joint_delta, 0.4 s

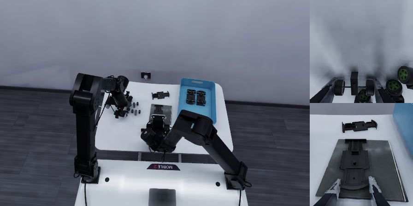R joints 66 136 56 34 57 41, 305 25 14, 91 -1 -42, -1 -100 0, 43. L joints -12 123 74 -39 7 -86, 361 205 14, -3 -14 -99, 96 -26 1, 50. Camera -169 36 938, 54 1 -84, 4 -100 1

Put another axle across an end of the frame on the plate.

R499500499496490501488 L491473519455497516489
